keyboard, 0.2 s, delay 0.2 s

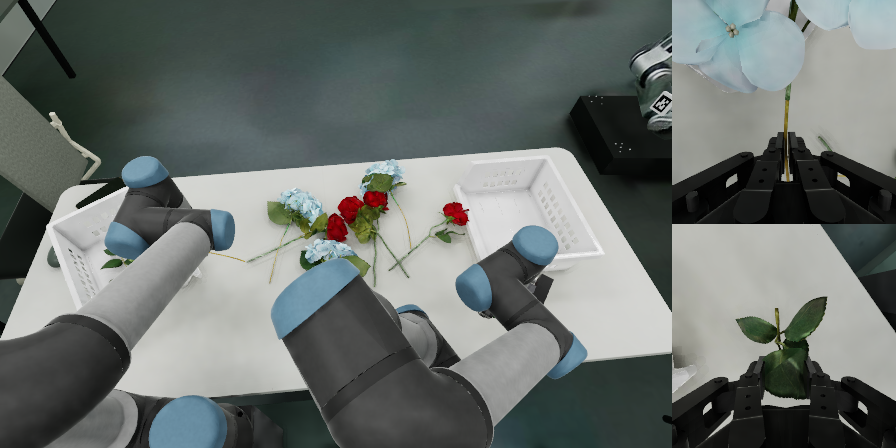R 355 880 357, 0 100 -1, -58 -1 -82, 30. L -358 822 491, 10 100 -2, 26 0 97, 4. Camera 976, -2 82 57, 100 2 0

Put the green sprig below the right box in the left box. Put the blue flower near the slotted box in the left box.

R> a53 r11 w8 e2 x30 L> a35 f21 w4 q4 l1 x4
